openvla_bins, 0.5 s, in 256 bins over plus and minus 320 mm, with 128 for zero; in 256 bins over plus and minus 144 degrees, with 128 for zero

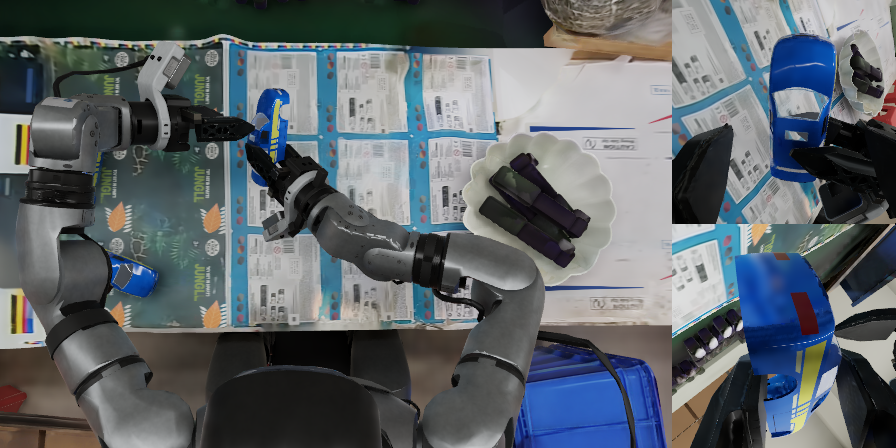R -96 -100 755, -62 -63 48, -70 16 -70, 35. L -132 -127 719, 77 -12 62, 63 30 -72, 73. Camera 872, 5 -12 -99

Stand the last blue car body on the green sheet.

128 128 128 128 128 128 0 133 127 132 127 133 130 235
